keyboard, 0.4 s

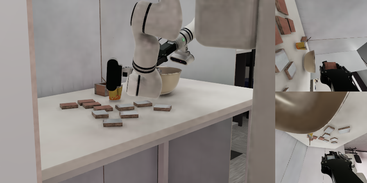R 32 172 1300, -70 40 -59, 69 15 -71, 41. L 16 150 1278, 2 -12 99, 9 -99 -12, 57. Camera 326, 0 21 98, 100 0 0

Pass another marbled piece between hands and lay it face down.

R> d4 r1 w5 i2 z16 L> a3 f2 s1 k1 j1 x7
